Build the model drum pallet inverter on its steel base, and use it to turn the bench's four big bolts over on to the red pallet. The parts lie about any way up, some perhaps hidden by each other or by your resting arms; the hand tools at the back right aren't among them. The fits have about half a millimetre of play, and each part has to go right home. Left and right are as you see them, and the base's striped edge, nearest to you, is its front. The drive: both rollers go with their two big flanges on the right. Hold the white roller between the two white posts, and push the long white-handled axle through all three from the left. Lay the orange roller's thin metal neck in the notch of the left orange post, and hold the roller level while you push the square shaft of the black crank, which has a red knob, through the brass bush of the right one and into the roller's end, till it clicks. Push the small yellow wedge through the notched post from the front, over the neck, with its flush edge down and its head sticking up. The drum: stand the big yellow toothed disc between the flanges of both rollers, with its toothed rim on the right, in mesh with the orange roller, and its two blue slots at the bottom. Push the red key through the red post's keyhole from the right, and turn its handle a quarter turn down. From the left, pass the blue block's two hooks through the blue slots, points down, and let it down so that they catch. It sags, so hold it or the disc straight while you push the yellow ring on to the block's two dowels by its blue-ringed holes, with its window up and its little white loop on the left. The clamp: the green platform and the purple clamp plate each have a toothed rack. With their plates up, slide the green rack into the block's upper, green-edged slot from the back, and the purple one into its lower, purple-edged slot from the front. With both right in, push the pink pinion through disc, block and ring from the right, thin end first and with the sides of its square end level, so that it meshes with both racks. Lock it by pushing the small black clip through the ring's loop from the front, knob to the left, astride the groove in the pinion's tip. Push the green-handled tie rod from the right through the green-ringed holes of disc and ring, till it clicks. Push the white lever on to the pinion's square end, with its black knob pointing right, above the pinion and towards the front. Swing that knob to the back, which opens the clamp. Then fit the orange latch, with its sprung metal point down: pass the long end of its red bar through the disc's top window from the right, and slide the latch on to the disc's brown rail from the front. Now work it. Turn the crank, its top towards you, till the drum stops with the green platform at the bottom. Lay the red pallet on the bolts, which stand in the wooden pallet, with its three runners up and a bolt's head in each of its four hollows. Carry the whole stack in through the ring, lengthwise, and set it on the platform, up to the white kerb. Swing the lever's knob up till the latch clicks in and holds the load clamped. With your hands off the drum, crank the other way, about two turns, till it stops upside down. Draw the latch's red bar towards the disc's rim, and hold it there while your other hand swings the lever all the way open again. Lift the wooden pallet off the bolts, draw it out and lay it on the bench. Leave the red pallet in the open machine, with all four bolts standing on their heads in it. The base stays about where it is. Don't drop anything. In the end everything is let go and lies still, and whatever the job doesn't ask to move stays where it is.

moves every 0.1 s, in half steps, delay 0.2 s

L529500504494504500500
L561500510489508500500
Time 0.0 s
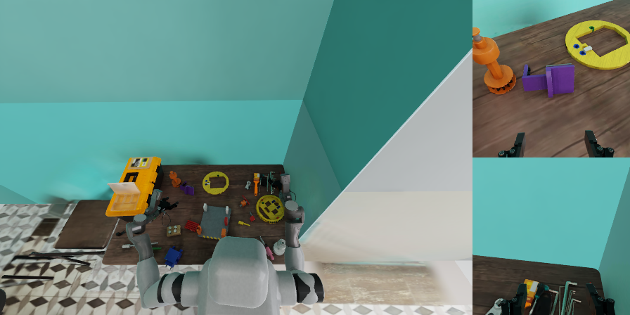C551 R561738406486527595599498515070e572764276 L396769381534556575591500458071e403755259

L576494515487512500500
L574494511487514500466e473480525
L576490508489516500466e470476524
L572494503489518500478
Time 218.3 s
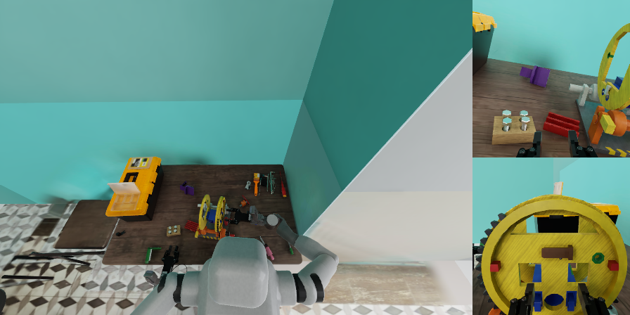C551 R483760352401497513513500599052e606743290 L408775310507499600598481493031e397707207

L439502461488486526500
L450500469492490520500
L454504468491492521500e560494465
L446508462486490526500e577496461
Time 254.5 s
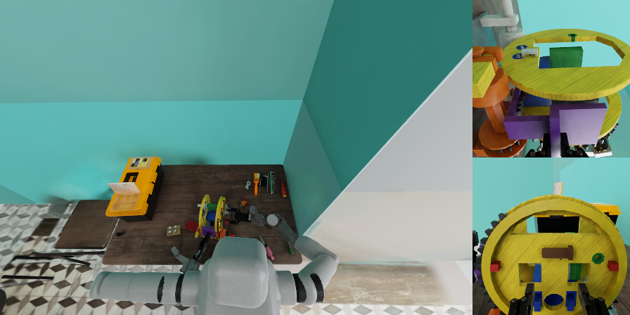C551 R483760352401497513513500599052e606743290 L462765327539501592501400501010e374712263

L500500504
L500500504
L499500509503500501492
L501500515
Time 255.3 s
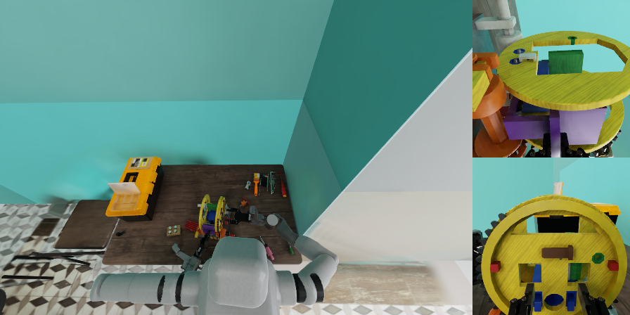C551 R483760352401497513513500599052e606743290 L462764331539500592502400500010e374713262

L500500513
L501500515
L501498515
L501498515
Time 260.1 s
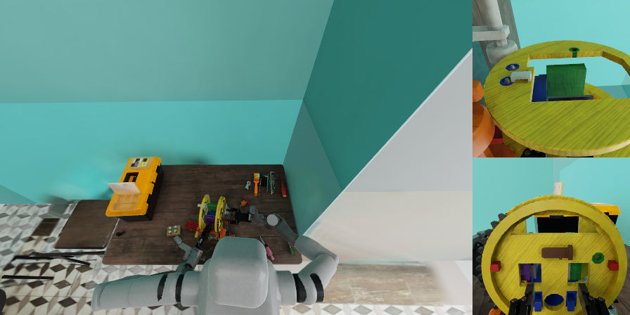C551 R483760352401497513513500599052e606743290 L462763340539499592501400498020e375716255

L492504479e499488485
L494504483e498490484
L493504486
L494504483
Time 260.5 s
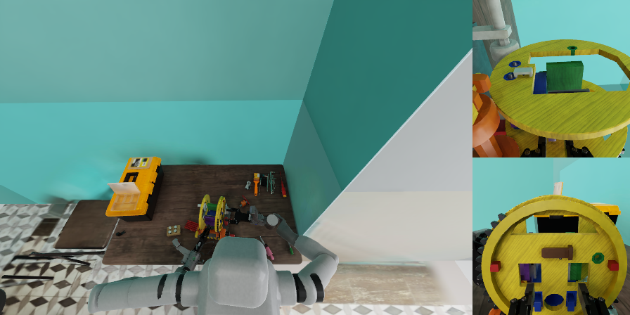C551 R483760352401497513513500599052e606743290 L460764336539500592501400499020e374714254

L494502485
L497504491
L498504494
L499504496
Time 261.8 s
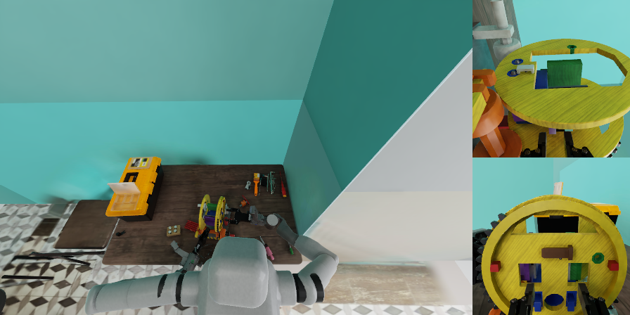C551 R483760352401497513513500599052e606743290 L459764332541501591503400500020e373709255

L503506467483512476480
L506512483485510469491
L505516492485508469500
L509520520490500491500
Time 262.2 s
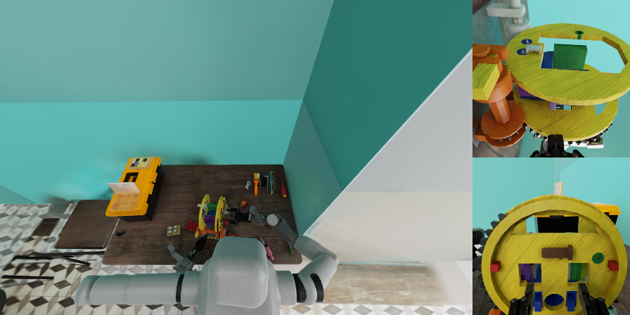C551 R483760352401497513513500599052e606743290 L459764324551506586490401512000e372700259

L515520541498494511500
L515508541502492512500
L511504534505492507500
L509504531504492505500
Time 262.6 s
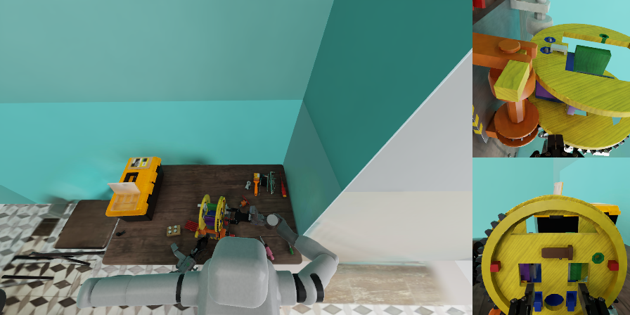C551 R483760352401497513513500599052e606743290 L461770329549511586491402518000e372704257

L506506528502490506500
L505504524504492505500e511536472
L503502520503494503500e510530471
L499506515501494502500
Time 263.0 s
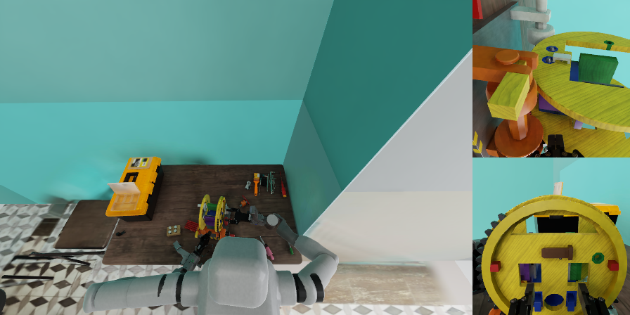C551 R483760352401497513513500599052e606743290 L463771334544512589495401516000e374711254

L501504515501494504500
L502504516501494504500
L502502516
L501500508
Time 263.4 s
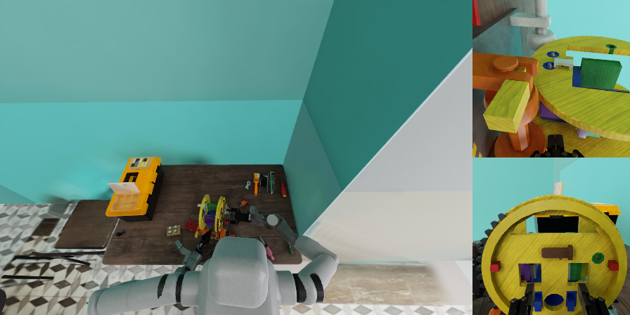C551 R483760352401497513513500599052e606743290 L463773336540513591497401516000e375716250

L501498504e505508485
L501496504e503506486
L499498503
hold
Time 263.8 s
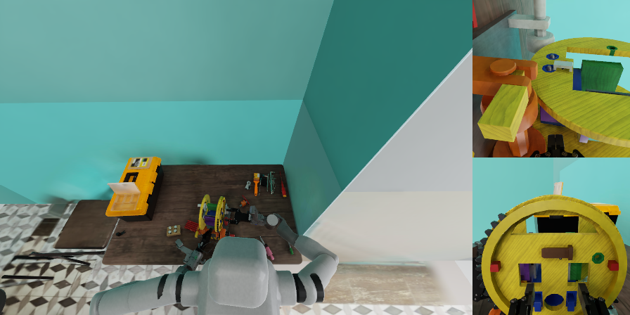C551 R483760352401497513513500599052e606743290 L463773337540513591497401515000e376718249

hold
L501498508
L500498513501498502500
L501496515
L502494516
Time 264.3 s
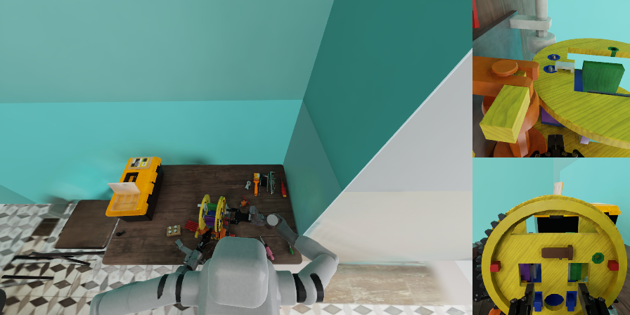C551 R483760352401497513513500599052e606743290 L463774338539514591498401516000e377719248

L502494518e507514485
L502494516e508514482
L499498513
L499500513
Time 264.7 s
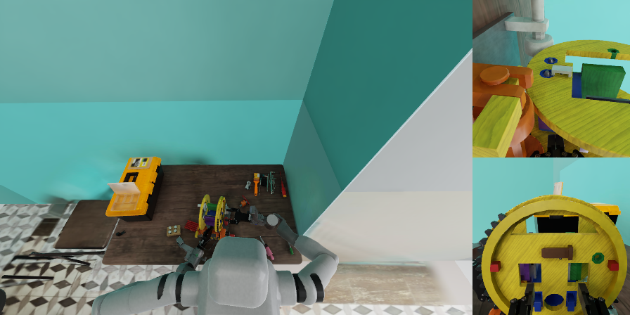C551 R483760352401497513513500599052e606743290 L464773341539513591498401515000e378721247

L500498513
L500496513
L502496510e507510485
L501496508e508510482
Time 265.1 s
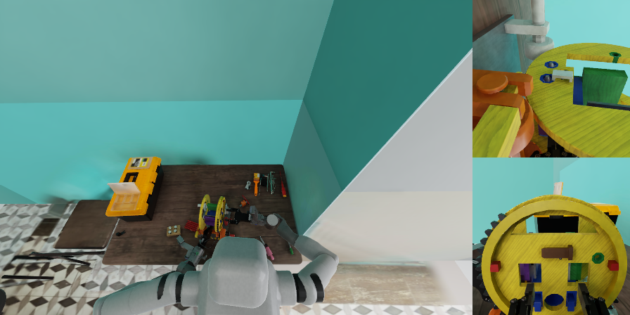C551 R483760352401497513513500599052e606743290 L464774342539514591498401516000e379723245

L498498507
L498500507
L499498509
L499496509
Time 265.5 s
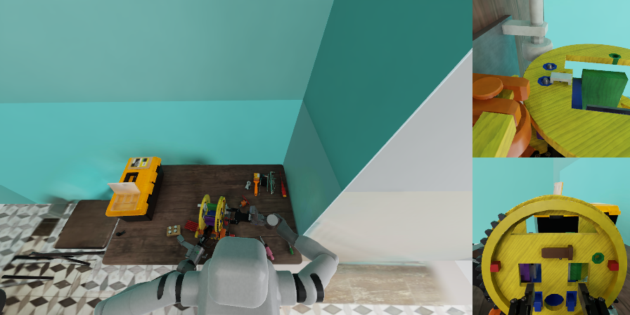C551 R483760352401497513513500599052e606743290 L464773344539514591498401516000e380724244

L499496509e508510486
L501496508e509512484
L498498507
L498500507
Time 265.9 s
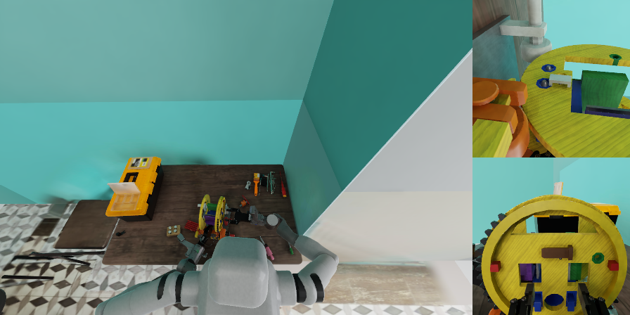C551 R483760352401497513513500599052e606743290 L464773345539513591498401515000e380725243

L498498507
L500500500
hold
hold
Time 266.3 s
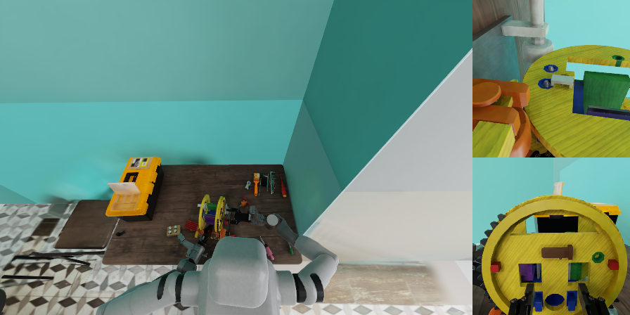C551 R483760352401497513513500599052e606743290 L464774345539514591498401516000e381726242

hold
L498500488
L495500476
L497502474
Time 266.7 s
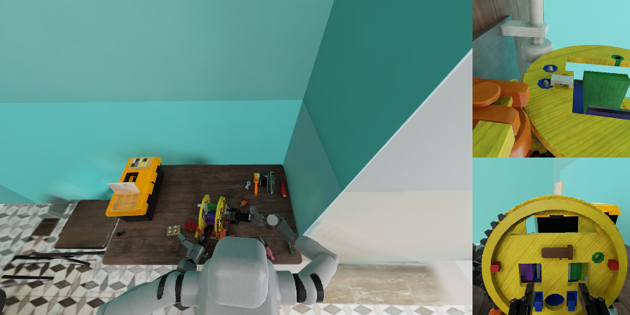C551 R483760352401497513513500599052e606743290 L464773344538513591497401515000e381725241

L498502477
L498500482
L498500484
L499500485e501490485
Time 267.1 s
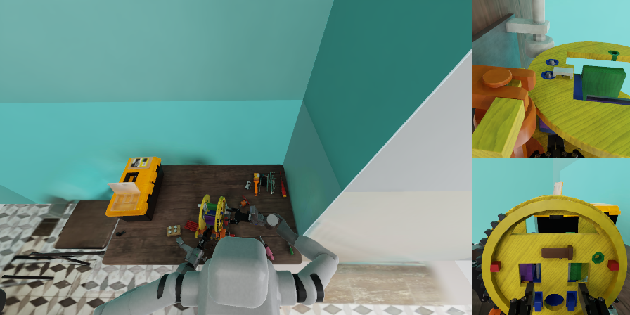C551 R483760352401497513513500599052e606743290 L463774340538513591497401515000e380723240

L499500485e502492482
L497500486
L499498492
hold
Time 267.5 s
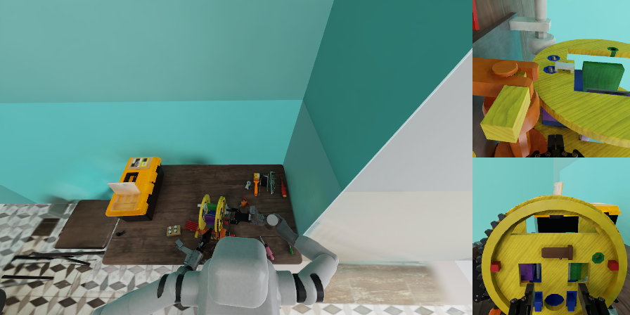C551 R483760352401497513513500599052e606743290 L463774337538513591498401515000e380721239

hold
hold
R523500481495506498500
R546500464490512495500
R557504451487512494500
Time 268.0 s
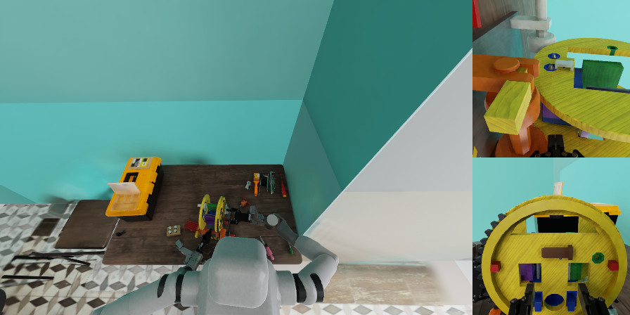C551 R485760351401497515515501599052e609741287 L463774336539513591498401515000e380721238

R560502454489514493473
R561500458493516492473
R564498459493518494483
R537498474497510497500
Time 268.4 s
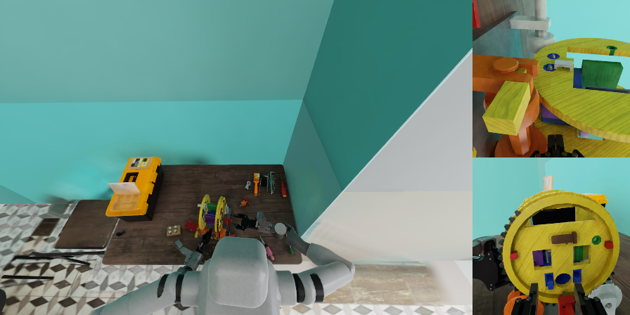C551 R497760343404503526526507596028e619733278 L463774336539513591498401515000e380721238

R537504474496510495500
R553500470495516493500
R565504461495516491500
R537504474496508495500
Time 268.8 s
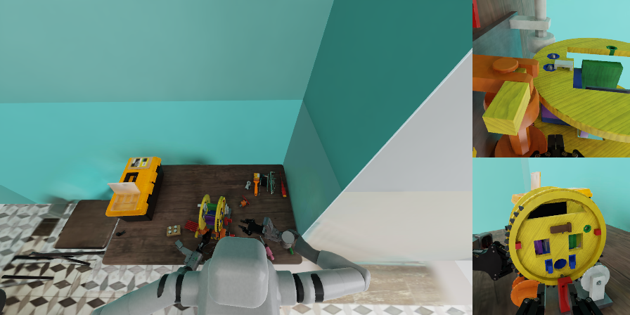C551 R507760338407508536537509593026e626723270 L463774336539513591498401515000e380721238

R537508474494510496500
R552508468493516494500
R563514458492516490500
R536510472495510493500
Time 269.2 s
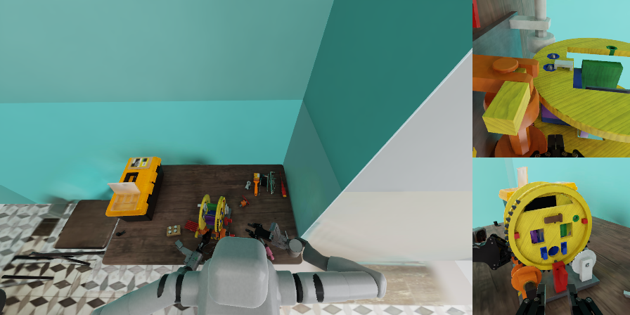C551 R517761333412512545546509588026e630710265 L463774336539513591498401515000e380721238

R534514470493510494500
R549516465492514495500
R560524454490516491500
R534518470493510492500
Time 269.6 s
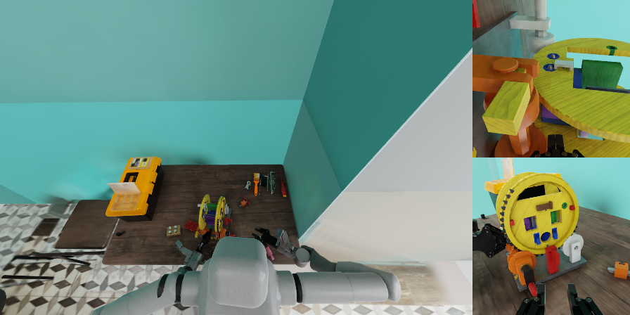C551 R527763327417518553555510583026e632698263 L463774336539513591498401515000e380721238

R529520468491510493500
R542524463490516491500
R550534452486518490500
R529522468492510495500
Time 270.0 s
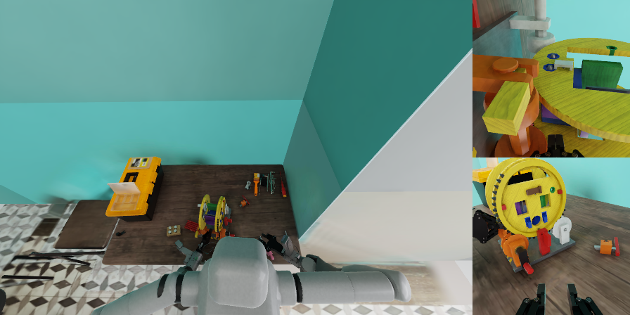C551 R535767321424526560564510576026e632690263 L463774336539513591498401515000e380721238

R524526466491510493500
R532532460490514489500
R538542448485516488500
R534546447487518488500
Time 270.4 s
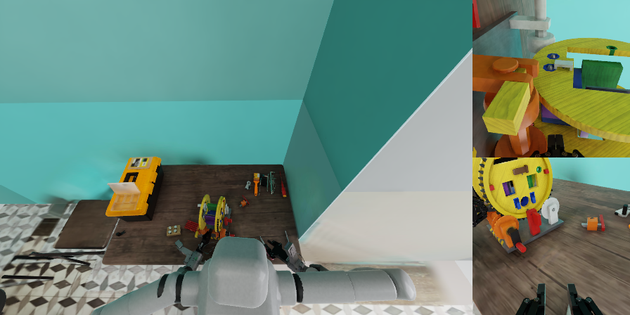C551 R542773314432534565572511569026e632686263 L463774336539513591498401515000e380721238

R529548447489518487500
R523544451490516489500
R514530467492510495500
R512526474496508495500
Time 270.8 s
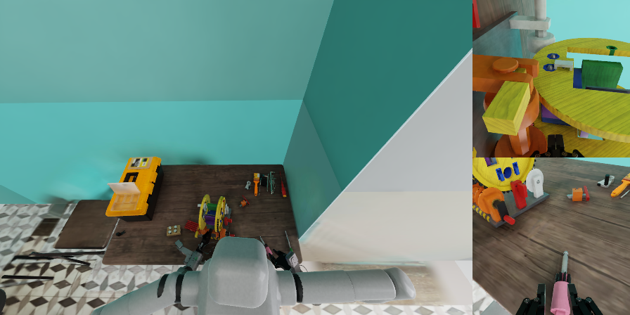C551 R549781304445545570581508559026e632688263 L463774336539513591498401515000e380721238

R515528477500510494500
R513530476498510494500
R509524479498508494500
R507518485499504496500
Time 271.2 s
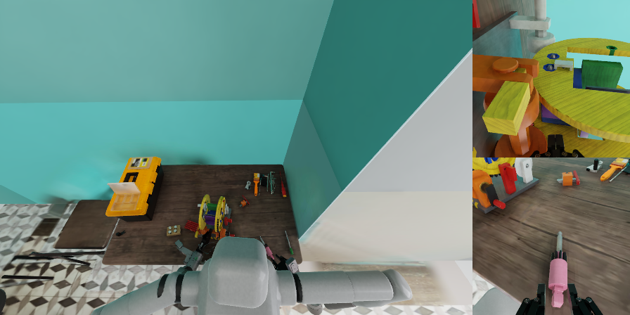C551 R552786300451548573585505553026e633693262 L463774336539513591498401515000e380721238

R506516487499504498500
R507514489501504497500
R504512488499504496500
R505514490
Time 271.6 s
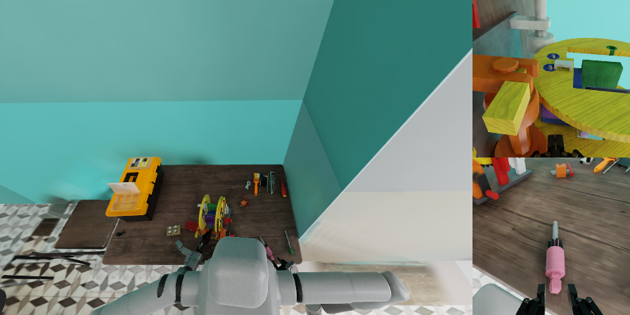C551 R554789298455548575587503550026e633697261 L463774336539513591498401515000e380721238

R505512490499504498500
R504508492
R498504494
hold
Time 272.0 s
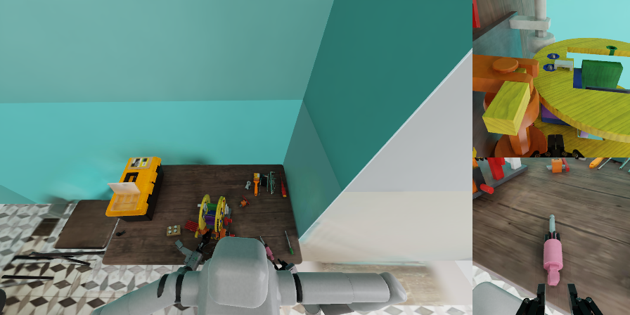C551 R555791296458549576588502547026e632699261 L463774336539513591498401515000e380721238

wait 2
R496506508492500514500
R493512515486500526500
R496510529488500526500
R495510527491500521500
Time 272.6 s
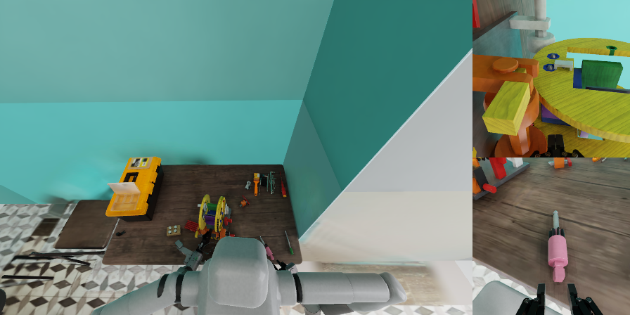C551 R553793297453550573587514547026e632699261 L463774336539513591498401515000e380721238

R498506522496500512500
R496506518
R493504515
R491504516501500504500
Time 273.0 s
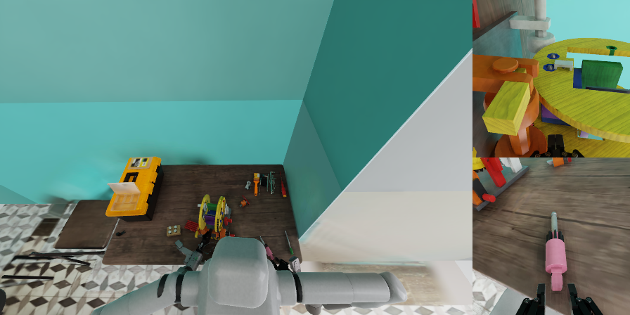C551 R552795300448549570585525546026e632699261 L463774336539513591498401515000e380721238

R493506515
R493506515
R492504514
R496502508500500500474
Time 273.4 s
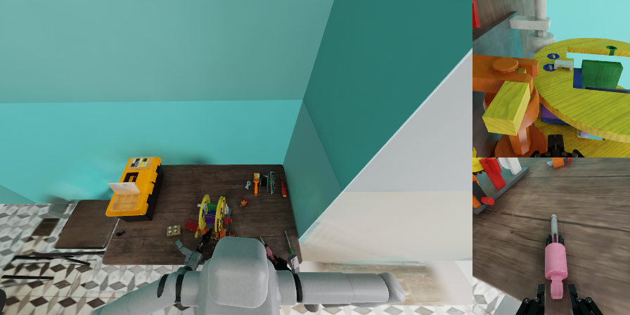C551 R551796303447548570585526546026e632701261 L463774336539513591498401515000e380721238

R500500504500500500474
R500498504500500500486
R500498504500500500487
R501500504500500500487
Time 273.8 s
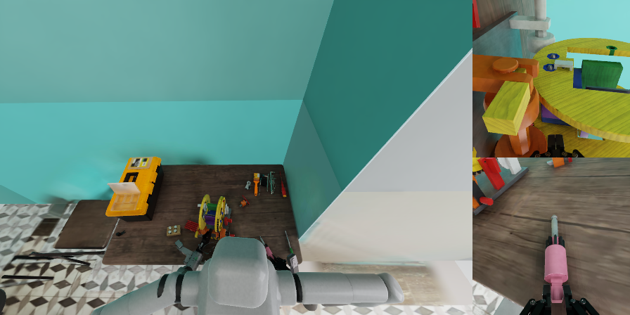C551 R550797303447548570585527546014e632702261 L463774336539513591498401515000e380721238

R501500504502500499487
hold
hold
hold
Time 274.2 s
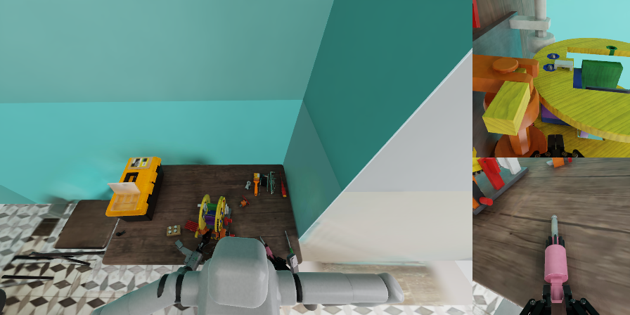C551 R550797303447548570585526546014e632701261 L463774336539513591498401515000e380721238

hold
R496470506
R491442510499496498490
R474450522500492496490
R466474534502490495490
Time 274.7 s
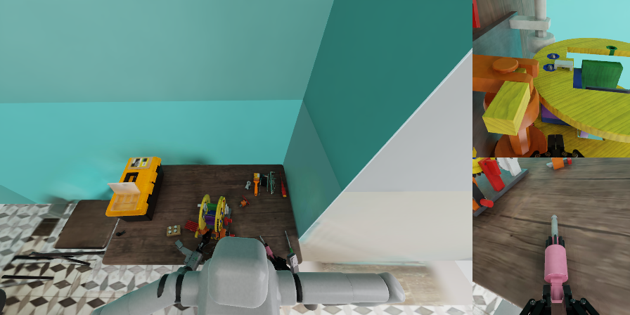C551 R549792304447549569585526547014e632699261 L463774336539513591498401515000e380721238

R464484535503490497490
R479488523
R481492518502496499490
R481496518499494498490
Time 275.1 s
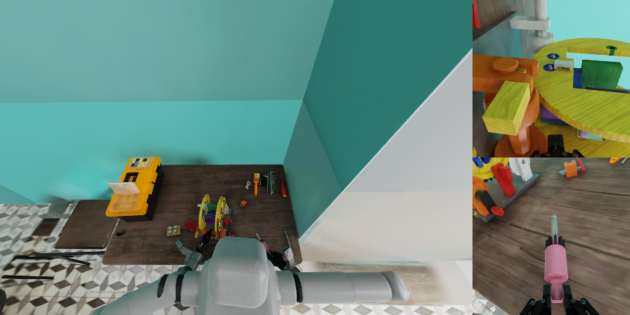C551 R544789309445550566583522552014e633696262 L463774336539513591498401515000e380721238

R480494520
R483494517502496499490
R485494512
R485494512502496499490
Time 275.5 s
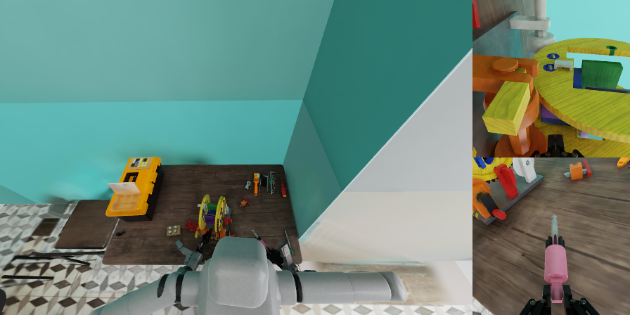C551 R541789312444552564581521555014e633697262 L463774336539513591498401515000e380721238

R485496512
R485496512500498500490
R488496509
R493494505
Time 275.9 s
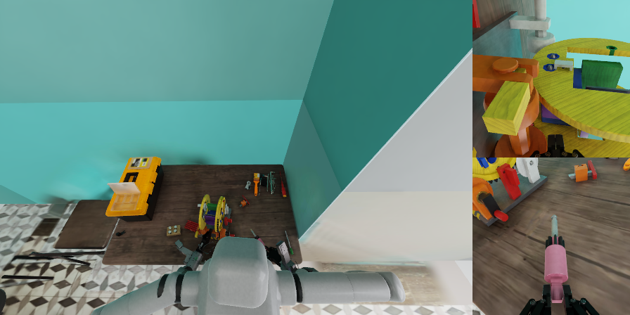C551 R539789314443553563580520556014e632698262 L463774336539513591498401515000e380721238

R496496501
R496496501
R496496501
R496496501
R498496501
R498496501
hold
R494496507502496499490e500500500
R480492522505490496490e501508502
R466484542511484494490e499518503
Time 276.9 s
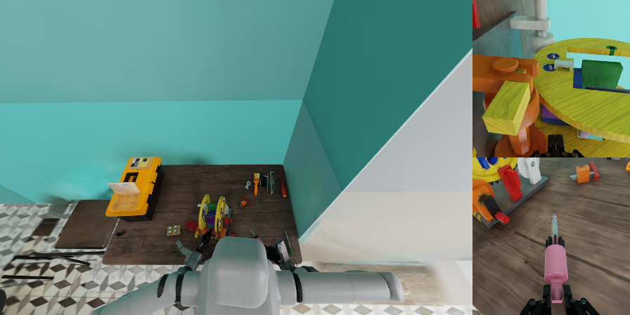C551 R538788315442552562580520557014e632700262 L463774336539513591498401515000e380721238

R454472562516478492490e498528505
R454464577519474489490e496532506
R457456586520476486490e495536508
R467452589520478484490e493538509
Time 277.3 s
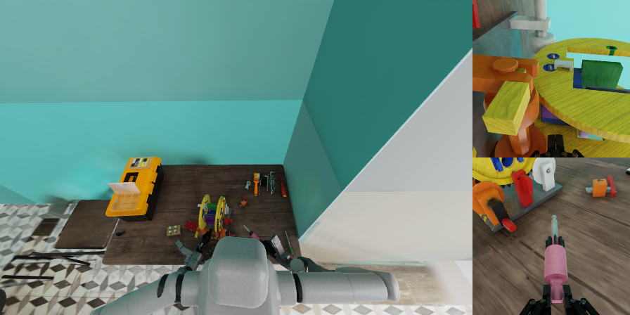C551 R530785325436552557570509571014e632704263 L463774336539513591498401515000e380721238

R474446586518482485490e493536511
R485444582516488486490e491532512
R493446569513492489490e493528511
R498456554509496490490e495522508
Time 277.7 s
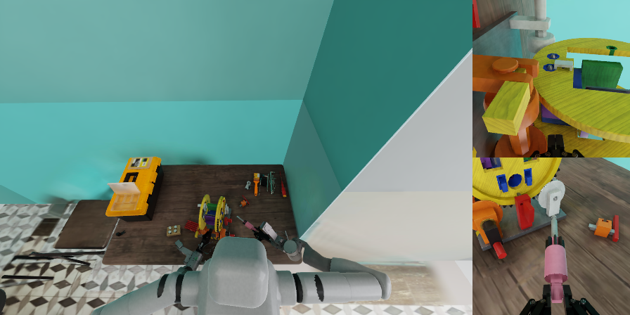C551 R524776341435554553559493580014e631710265 L463774336539513591498401515000e380721238

R501472532504498494490e496514506
R499486515e499506503
R500498504
R500502500
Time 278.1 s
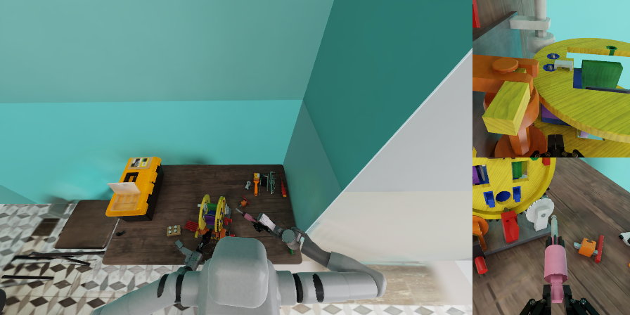C551 R524770348436554554557487581014e630714266 L463774336539513591498401515000e380721238

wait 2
R498502505e498508501
R487500517502494499490e489534506
R477498536501488497490e475566513
R475496554499490498490e460592519
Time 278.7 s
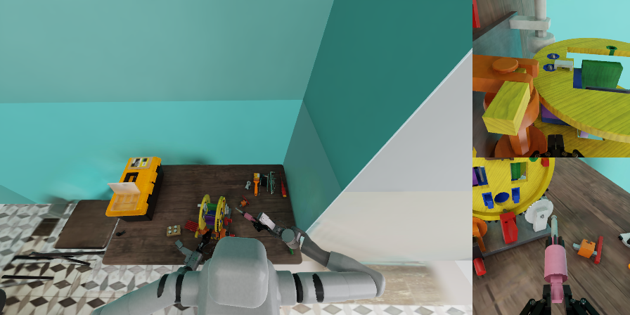C551 R523770349435555553555486582014e628718267 L463774336539513591498401515000e380721238

R480492567496496501490e444604521
R485492569489502504490e431606521
R493494562482506509490e422598520
R495494551480508514490e423582518
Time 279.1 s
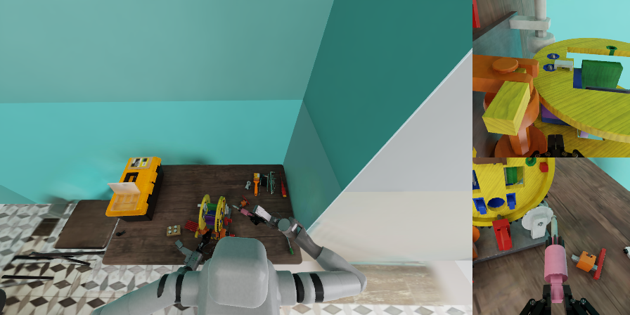C551 R519771358433558547550488586014e620733270 L463774336539513591498401515000e380721238

R499496539481508513490e435562513
R498498522486506509490e459536509
R498496511495504504490e482514504
R500498504
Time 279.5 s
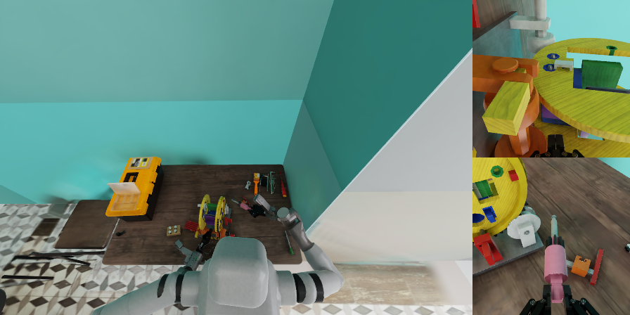C551 R518770367431559541554505584014e607748273 L463774336539513591498401515000e380721238

hold
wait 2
R499478468500486500490
R498458437499472498490
R486450439504466500490
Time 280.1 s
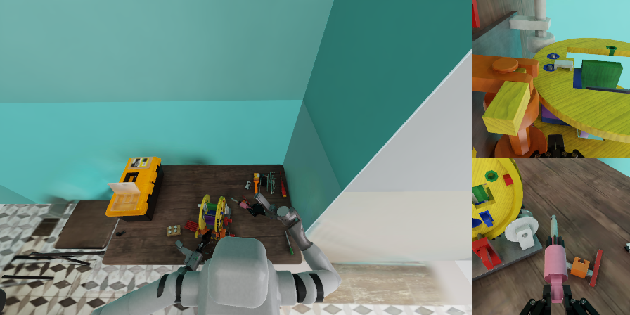C551 R518769364429560538551506586014e607748274 L463774336539513591498401515000e380721238

R473452450507466506490
R474490452505468507490
R482522458506472504490
R493534469501482502490
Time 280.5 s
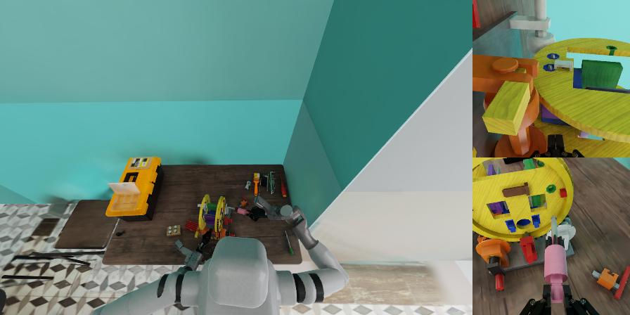C551 R514761354421556523531504595014e612743275 L463774336539513591498401515000e380721238

R496534482501488502490
R498534494503492503490
R499532496501494504490
R496526495501494504490
